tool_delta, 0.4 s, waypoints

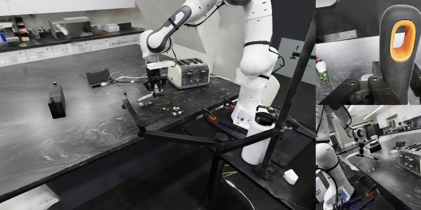R -3 534 996, 18 91 -36, -89 0 -45, 34. Camera 710, 0 52 86, 100 0 0

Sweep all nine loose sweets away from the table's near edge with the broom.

R526469503504504495466
